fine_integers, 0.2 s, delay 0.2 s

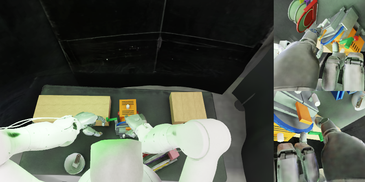R 376 -4 210, 8 25 -97, -100 -4 -9, 36, tips -50 -72 199, -47 -117 199, -26 -78 97, -6 -80 91, 13 -86 80. L 350 130 237, -16 -44 -89, 99 -8 -14, 38, tips -48 74 196, -47 120 196, -25 78 97, -4 81 92, 15 85 82. Camera 48 -43 1220, 48 0 -88, 4 -100 2
37557,-441,20970,-20982,20016,1700,3583,-4987,-7206,19902,-4695,-11687,19854,-2563,-7753,9664,-556,-8037,9051,1290,-8650,8044,34972,13036,23722,20700,19731,-6285,3761,-4794,7361,19590,-4662,11965,19634,-2471,7835,9732,-381,8062,9250,1478,8549,8177

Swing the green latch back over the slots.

37351,-473,22794,-20968,20023,1710,4029,-5034,-7111,19924,-4729,-11780,19876,-2565,-7755,9661,-556,-8038,9051,1290,-8650,8043,34984,13046,23724,20688,19741,-6260,4039,-4786,7389,19583,-4643,11910,19621,-2474,7840,9726,-381,8062,9250,1478,8550,8177
